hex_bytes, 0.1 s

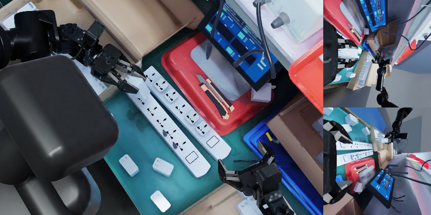R 193 1032 179, -38 38 85, 91 0 40, 107. L -63 987 342, 83 19 -52, -50 -16 -85, 31. Camera 1200, 0 96 27, 100 0 0

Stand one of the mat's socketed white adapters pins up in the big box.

8008008008008008000007967BC78B7C2750856D16
